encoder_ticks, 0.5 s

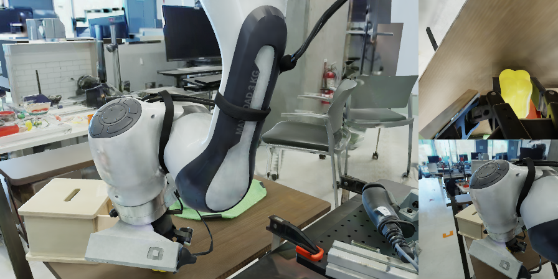R joints 51 49 -16 -112 -36 155 125, 498 288 25, 26 -33 -91, 78 62 -1, 38. Camera -2 617 448, 71 -64 -30, -67 -74 0
2629,2608,1871,774,1643,3810,3471,38

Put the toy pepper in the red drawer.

2628,2596,1873,759,1633,3813,3478,0
